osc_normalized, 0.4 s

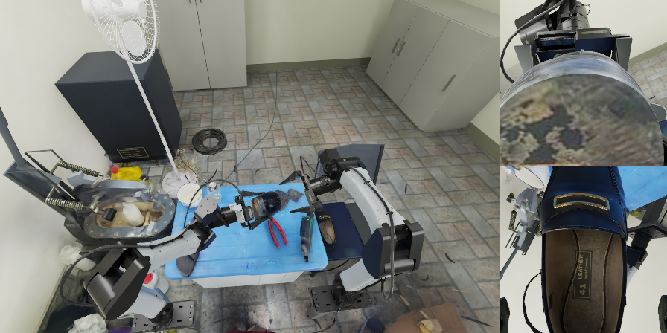R 275 -147 460, 1 88 -47, -87 -22 -44, 97. L 247 -59 466, 16 -98 7, -86 -17 -48, 79. Camera -110 9 1090, 65 -4 -76, -9 -100 -2

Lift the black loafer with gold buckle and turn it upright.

[0.060, 0.221, -0.095, -0.024, -0.035, -0.038, -1.00, 0.000, 0.000, 0.000, -0.001, 0.002, -0.007, 0.21]
